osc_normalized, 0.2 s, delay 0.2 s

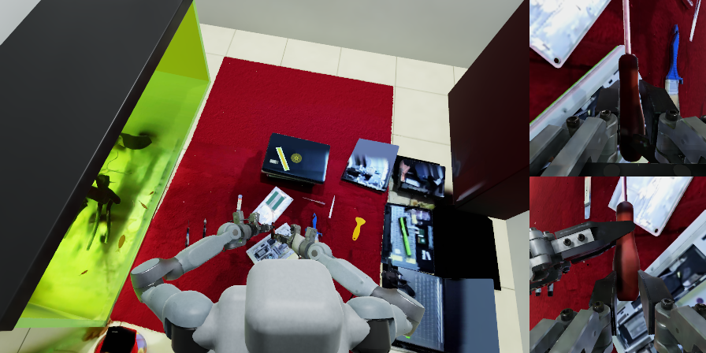R 391 -14 101, 44 60 -67, 0 -75 -67, 18. L 431 -7 99, 31 -64 -71, 0 -74 67, 16. Camera 1 50 1538, 44 -1 -90, 0 -100 1

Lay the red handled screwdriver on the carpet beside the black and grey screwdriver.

[-0.006, -0.006, 0.003, 0.000, 0.000, 0.000, 0.10, 0.000, 0.000, 0.000, 0.000, 0.000, 0.000, 1.00]
